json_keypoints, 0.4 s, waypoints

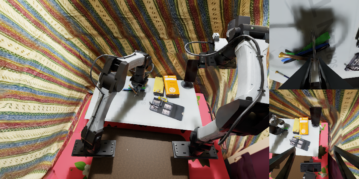R 279 -294 310, 47 1 -88, -1 -100 -1, 98. L 368 32 27, -11 6 -99, -42 -91 -1, 19. Camera -229 43 746, 64 1 -77, 2 -100 0
{"right": {"points": [223.2, -294.8, 415.6, 279.6, -234.5, 310.3, 278.9, -352.7, 308.7]}, "left": {"points": [380.7, 24.6, 145.6, 359.3, 13.7, 26.4, 375.9, 49.3, 26.7]}}

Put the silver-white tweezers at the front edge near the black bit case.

{"right": {"points": [223.3, -294.8, 415.6, 279.6, -234.5, 310.4, 279.0, -352.6, 308.7]}, "left": {"points": [380.4, 24.5, 141.2, 362.9, 12.7, 21.5, 379.1, 47.6, 21.9]}}
